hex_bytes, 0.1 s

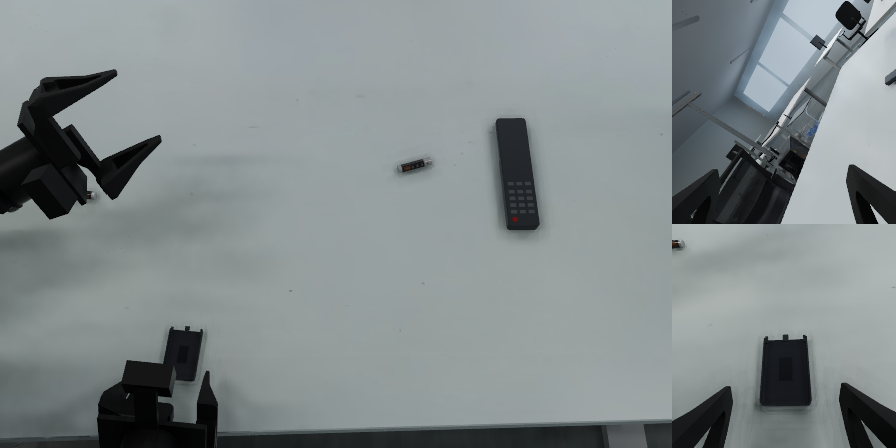R -176 771 160, 3 55 83, 99 8 -8, 68. L -212 627 404, 87 -19 45, 40 80 -45, 78. Camera 805, 0 91 41, 100 0 0

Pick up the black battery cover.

7DC80D8498008008004FD800800800800800800237
